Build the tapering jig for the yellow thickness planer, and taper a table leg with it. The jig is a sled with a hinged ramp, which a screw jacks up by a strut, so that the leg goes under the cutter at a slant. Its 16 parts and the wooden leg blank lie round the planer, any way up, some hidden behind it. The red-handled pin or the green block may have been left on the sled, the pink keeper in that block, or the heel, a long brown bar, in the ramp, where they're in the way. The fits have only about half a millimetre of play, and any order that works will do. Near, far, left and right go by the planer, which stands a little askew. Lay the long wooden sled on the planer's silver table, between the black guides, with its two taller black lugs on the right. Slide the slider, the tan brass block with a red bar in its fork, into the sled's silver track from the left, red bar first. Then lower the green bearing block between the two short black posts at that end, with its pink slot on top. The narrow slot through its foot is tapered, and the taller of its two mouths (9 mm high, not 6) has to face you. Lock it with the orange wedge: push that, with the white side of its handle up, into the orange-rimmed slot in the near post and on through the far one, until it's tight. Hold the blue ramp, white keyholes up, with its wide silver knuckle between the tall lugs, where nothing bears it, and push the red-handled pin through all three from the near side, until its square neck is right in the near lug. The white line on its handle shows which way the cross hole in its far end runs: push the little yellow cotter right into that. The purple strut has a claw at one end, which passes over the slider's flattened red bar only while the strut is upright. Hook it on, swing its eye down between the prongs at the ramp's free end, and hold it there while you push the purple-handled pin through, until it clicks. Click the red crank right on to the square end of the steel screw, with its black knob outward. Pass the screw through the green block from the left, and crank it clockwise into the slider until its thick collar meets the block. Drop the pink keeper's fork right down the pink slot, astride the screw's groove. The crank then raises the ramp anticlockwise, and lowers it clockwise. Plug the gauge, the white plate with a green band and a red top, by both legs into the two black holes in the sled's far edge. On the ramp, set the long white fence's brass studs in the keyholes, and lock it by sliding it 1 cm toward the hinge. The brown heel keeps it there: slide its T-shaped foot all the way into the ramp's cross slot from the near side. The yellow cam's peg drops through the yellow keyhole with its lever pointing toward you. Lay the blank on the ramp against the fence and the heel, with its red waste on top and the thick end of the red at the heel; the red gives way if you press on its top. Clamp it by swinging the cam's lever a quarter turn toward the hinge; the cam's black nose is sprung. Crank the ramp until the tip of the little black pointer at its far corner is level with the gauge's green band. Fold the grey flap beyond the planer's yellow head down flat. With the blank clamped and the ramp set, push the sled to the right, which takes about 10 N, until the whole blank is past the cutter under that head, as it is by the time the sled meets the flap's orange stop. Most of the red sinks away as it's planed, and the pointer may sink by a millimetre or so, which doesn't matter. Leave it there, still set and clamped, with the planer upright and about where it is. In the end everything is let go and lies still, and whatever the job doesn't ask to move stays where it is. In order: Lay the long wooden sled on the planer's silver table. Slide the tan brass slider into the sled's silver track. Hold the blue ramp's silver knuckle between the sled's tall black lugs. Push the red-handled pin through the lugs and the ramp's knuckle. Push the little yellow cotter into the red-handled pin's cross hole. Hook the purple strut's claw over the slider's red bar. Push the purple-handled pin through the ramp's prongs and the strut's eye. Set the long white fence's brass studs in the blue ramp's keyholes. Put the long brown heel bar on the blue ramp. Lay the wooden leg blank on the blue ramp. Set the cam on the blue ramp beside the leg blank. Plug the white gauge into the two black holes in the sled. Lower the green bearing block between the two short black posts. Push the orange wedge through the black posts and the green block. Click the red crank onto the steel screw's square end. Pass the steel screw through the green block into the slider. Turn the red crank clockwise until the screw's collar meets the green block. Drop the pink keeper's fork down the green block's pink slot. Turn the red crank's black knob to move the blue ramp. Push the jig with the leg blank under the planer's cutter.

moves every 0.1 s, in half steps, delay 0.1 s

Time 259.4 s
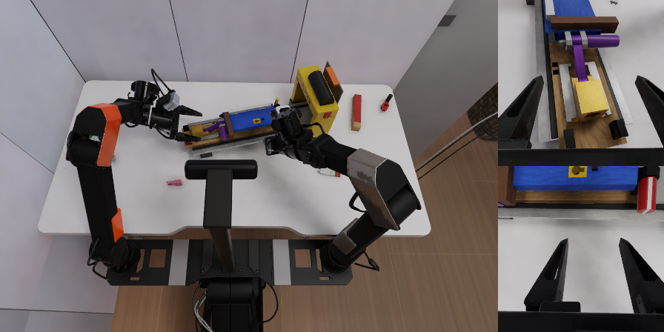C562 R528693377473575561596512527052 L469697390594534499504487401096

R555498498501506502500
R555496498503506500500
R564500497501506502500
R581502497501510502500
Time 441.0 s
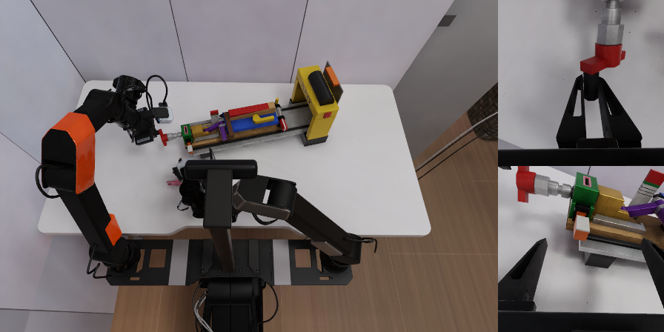C562 R464704371482514597594474521096 L432701386518594528524523406013

hold
hold
hold
L503492493
L505484489
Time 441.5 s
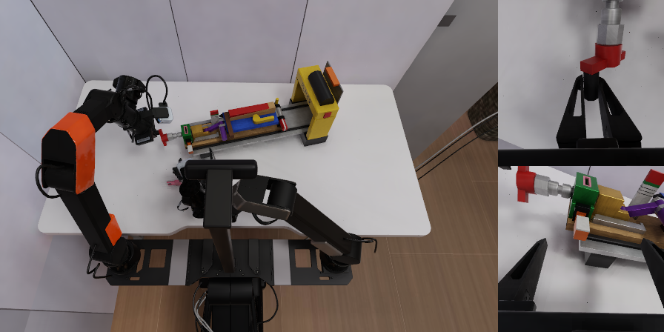C562 R464704371482514597594474521096 L432701386518594528524523406013

L507484485
L508488487
L505492487
L505494487
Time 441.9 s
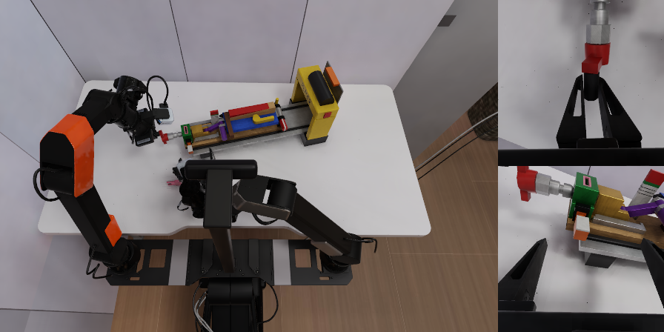C562 R464704371482514597594474521096 L433699383518595527524522405013

L505496487
L505498487
L507502485
L505504487
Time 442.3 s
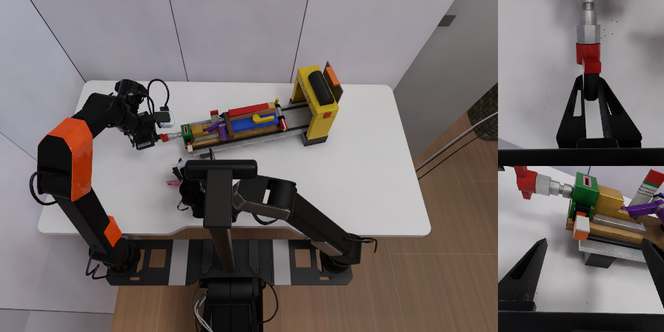C562 R464704371482514597594474521096 L434700380518595527524522406013

L505506487
L505508487
L505510489
L506512491
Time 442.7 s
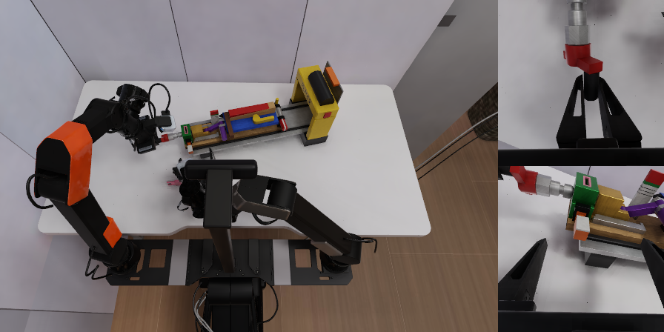C562 R464704371482514597594474521096 L435701378518594528524523406013

L504514492
L503516493
L502516496
L502516496
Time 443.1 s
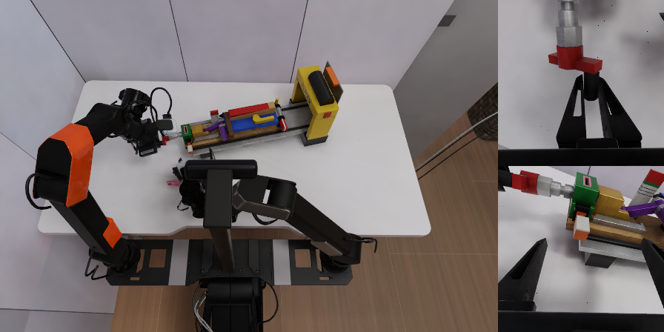C562 R464704371482514597594474521096 L435704378518594528524523406013

L500518500
L500518503
L499516506
L500518507
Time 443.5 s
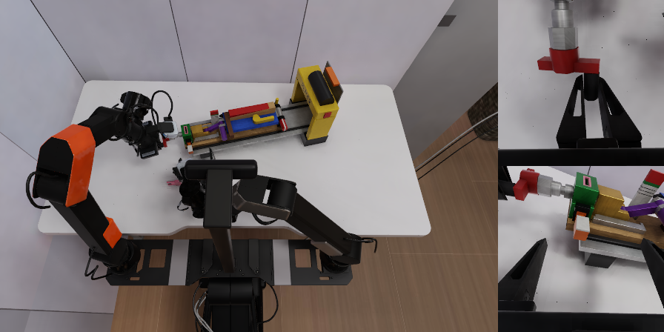C562 R464704371482514597594474521096 L436707378518594528524524406013

L500518510
L498516511
L499514516
L497512519
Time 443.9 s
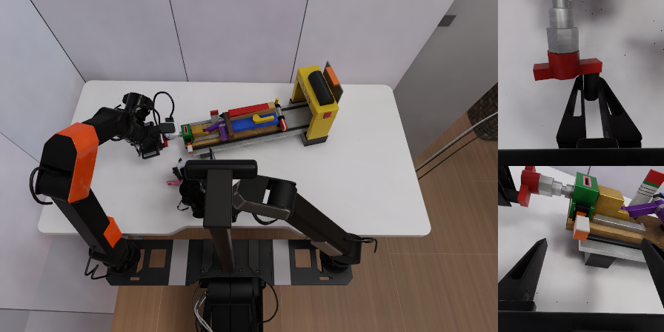C562 R464704371482514597594474521096 L436709379518594528524523406013

L498508514
L495506513
L494504516
L496504515
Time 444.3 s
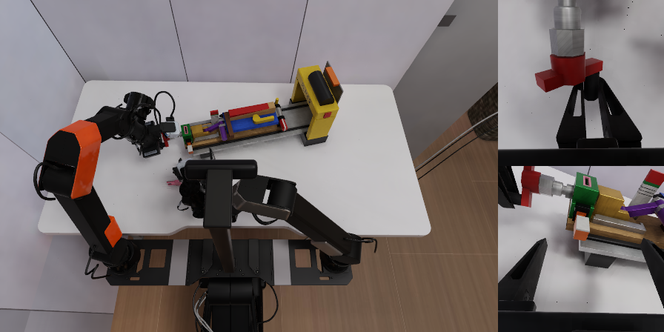C562 R464704371482514597594474521096 L435710381518595527524523406013

L496502515
L494500516
L495500513
L496500508
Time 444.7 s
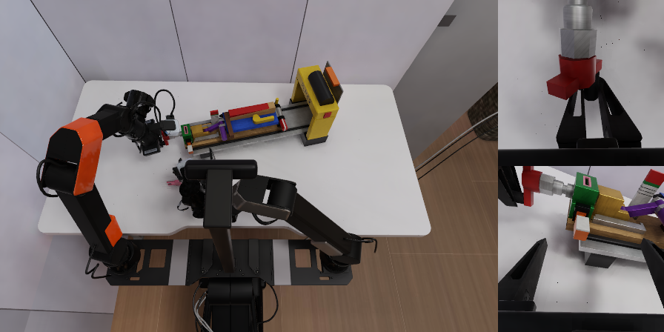C562 R464704371482514597594474521096 L435711383518595527524523406013

L496500505
L496498505
L498498504
L498498504
L497500502
L497500502
L500500503
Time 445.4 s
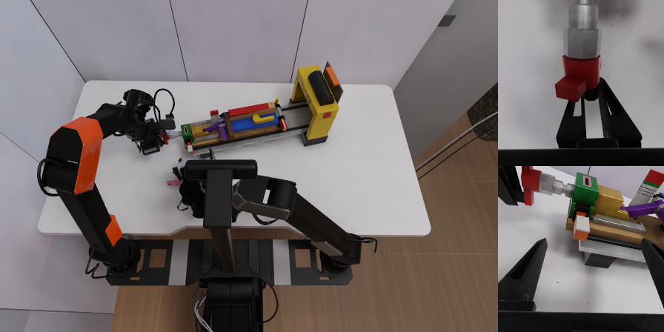C562 R464704371482514597594474521096 L435711383518595527524523406013

hold
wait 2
L500500507
L500500514
L499498516
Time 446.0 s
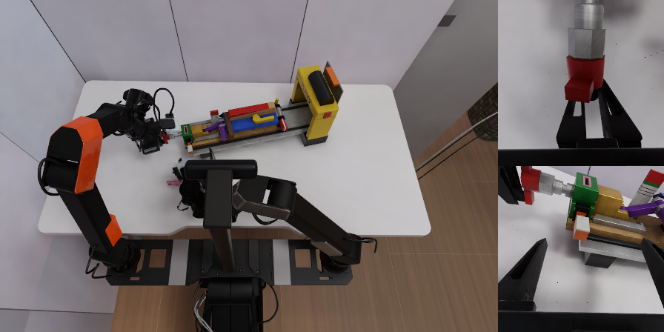C562 R464704371482514597594474521096 L435711385518594528525524406013

L500498510
L500498507
L501498509
L503496508
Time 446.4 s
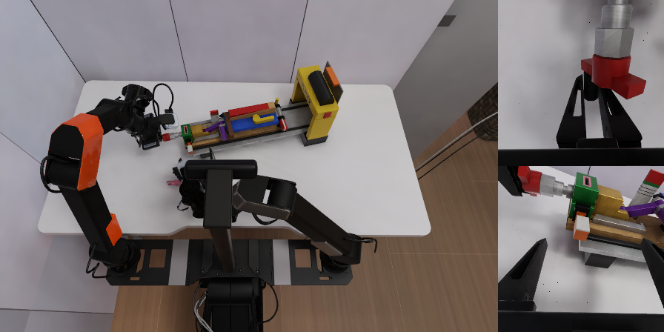C562 R464704371482514597594474521096 L434709388517594529525525406013

L505494507
L504496502
hold
L503504498
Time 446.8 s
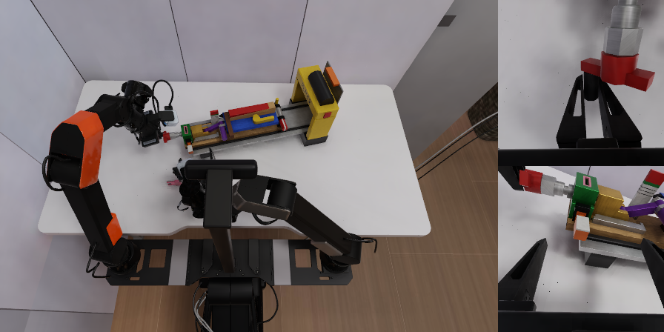C562 R464704371482514597594474521096 L434708389517594529525524406013

L503504498
L503504498
L503502498
L503502498
hold
